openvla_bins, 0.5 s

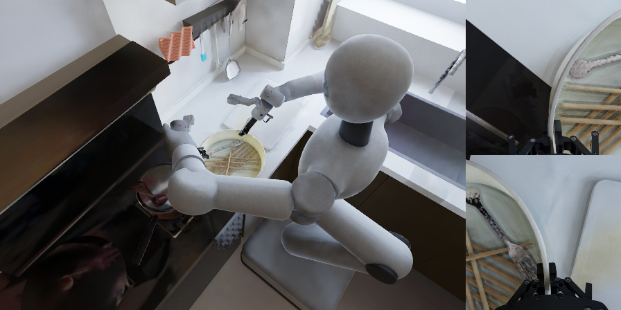R 40 -101 1288, -45 50 74, 32 -69 65, 6. L -145 21 1211, 16 36 92, 98 -18 -9, 4. Camera 1105, 0 -54 -84

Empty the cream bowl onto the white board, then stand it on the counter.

138 72 106 144 113 135 0 139 72 101 145 114 135 0
